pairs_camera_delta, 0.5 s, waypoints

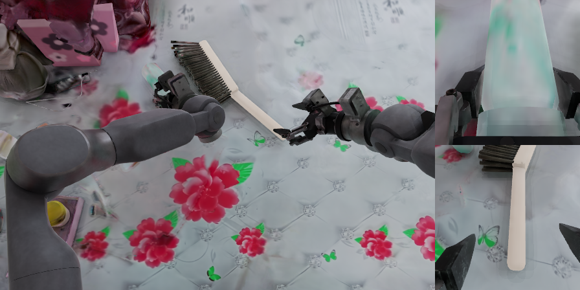R 173 -69 867, -56 -14 81, 62 -73 30, 88. L -160 -167 1014, -44 -35 83, 82 -54 20, 57. Camera 855, -6 -43 -90

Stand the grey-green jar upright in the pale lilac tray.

R: position x=+0 y=+0 z=+0 grip=+1 | L: position x=-18 y=-31 z=-112 rotation rx=+0.3 ry=+0.1 rz=-0.1 grip=-40
